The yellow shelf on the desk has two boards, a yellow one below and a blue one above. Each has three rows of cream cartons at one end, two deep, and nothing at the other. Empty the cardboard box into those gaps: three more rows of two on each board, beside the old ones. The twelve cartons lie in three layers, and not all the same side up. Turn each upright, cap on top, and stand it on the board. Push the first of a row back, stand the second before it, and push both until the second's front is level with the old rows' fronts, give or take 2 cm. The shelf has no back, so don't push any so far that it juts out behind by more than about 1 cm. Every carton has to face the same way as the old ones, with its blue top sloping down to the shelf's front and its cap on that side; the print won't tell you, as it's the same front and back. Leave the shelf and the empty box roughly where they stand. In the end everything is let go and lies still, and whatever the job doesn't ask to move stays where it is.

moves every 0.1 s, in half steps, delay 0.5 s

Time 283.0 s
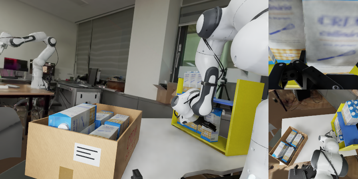C504 R635565482582547532537499407087e584437393

R497498497
R497498497
R497498497
R500496497
R500496497
R500496497
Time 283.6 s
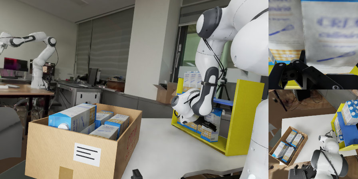C504 R635565481582547532537499407087e584437393

R500496497
R499498496
R499498496
hold
hold
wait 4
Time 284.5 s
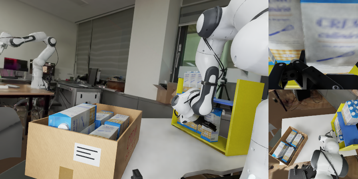C504 R635564481582547532537499407087e584436393

R482508497
R464514492
R439520481
R422524475502502496500
R438518477503502495500
R455510481511504485500
R471506488514504477500
R482516492516504476500
R486528499516504478500
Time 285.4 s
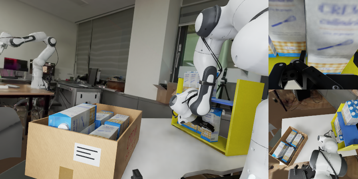C504 R630566479581549532538498408087e581436393

R497540505513502484460
R509546516511502488460
R525540529509502492460
R537532537510500494460
R544522541510500494469
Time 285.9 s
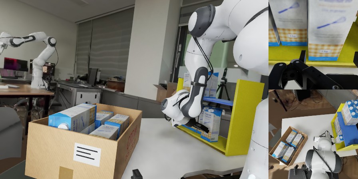C504 R621567475585541533538497407087e575438393

R547518542510500496479
R548518540509498498489
R547520539507498499500
R552522539506498500500
R562520539506498500500
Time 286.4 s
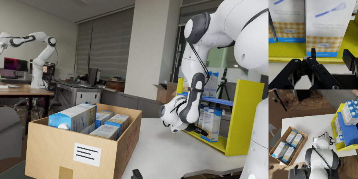C504 R622572475587537533536496407049e573443396

R572520541
R577520540e530540516
R571520536
R556520531
R546522529
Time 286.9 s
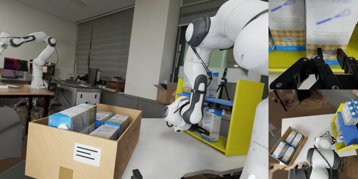C504 R628571478588536533536498407033e575445397

R542522527
R542522527
R545520527
R546520526
R546520526
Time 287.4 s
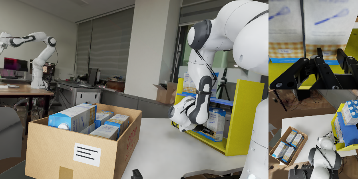C504 R637571481587536533535499407033e578447397

R544520526
R537520524
R532520522
R528520520
R528520520
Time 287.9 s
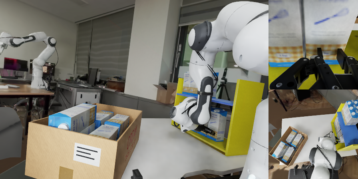C504 R640572482587536533536499407033e579448398

R524518519
R517514514
R506510510
R498504507
R495500504
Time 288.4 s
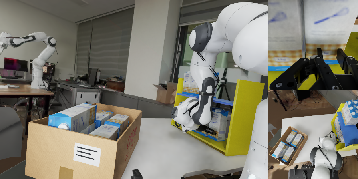C504 R642572483587535533536499407033e580449398

R495498504
R495498504
R476494497
R455490488
R431482478
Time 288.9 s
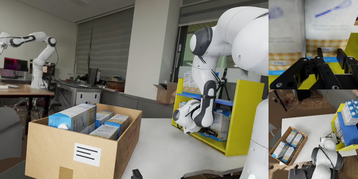C504 R646574485588534534537499407033e582452399

R407474466
R407466456
R401458443
R401452435502508499500
R400448428502510499500
R418452433502508499500
R421448431500514503500
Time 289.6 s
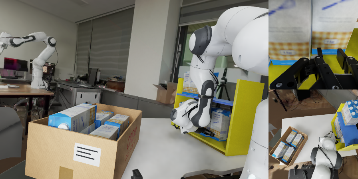C504 R639575486586536536538499408033e580451399

R422446425498520507500
R415440420495524510500
R429444430495518507500
R427442425494520508540
R426442421492524512540
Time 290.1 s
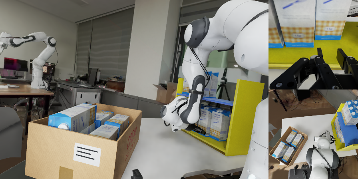C504 R623572481586537535537500407033e574446397

R420440413491528513540
R436448426491522511540e479442463
R435448424491522511533
R432448419492526512523
R421446412492528515513
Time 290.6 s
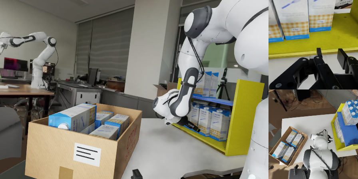C504 R610567475586544525526503404040e571439393

R436452423492520509500
R433450423492522509500
R431452417492524512500
R421450409492528515500
R439456423494520511500
